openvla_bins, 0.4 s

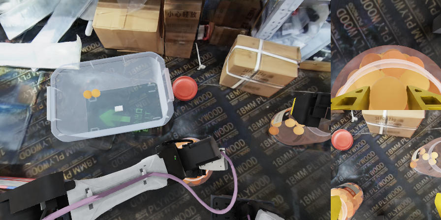R 334 -2 376, 6 -20 98, 99 11 -4, 94. L 118 168 605, 48 23 85, 2 96 -27, 37. Camera 844, 0 -27 -96

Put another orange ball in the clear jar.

128 128 128 128 128 128 255 128 128 128 128 128 128 125
